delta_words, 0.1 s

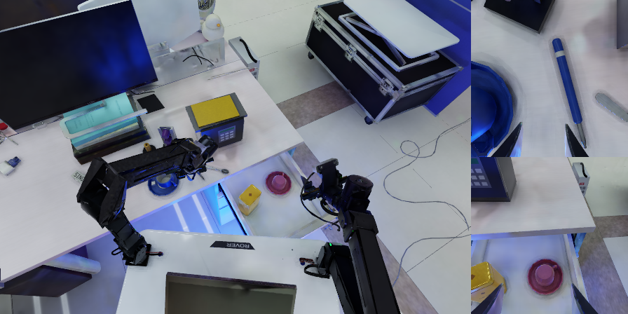R 266 732 352, -34 50 80, 92 1 39, 55. L -154 811 411, -24 92 32, 92 11 36, 35. Camera 873, 2 87 50, 100 -2 0

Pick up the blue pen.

R right 0 close 1 L right 15 down 9 away 26 tipaway 12 ccw 13 close 5
